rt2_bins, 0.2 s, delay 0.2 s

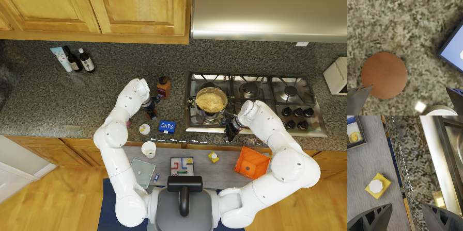R 401 -240 134, 8 25 -97, 96 -29 0, 31. L 571 189 67, 11 -14 -98, -91 -42 -5, 83. Camera -99 27 1172, 51 2 -86, 2 -100 -1

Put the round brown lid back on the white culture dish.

0 128 128 128 128 128 128 162 133 133 128 125 129 136 0
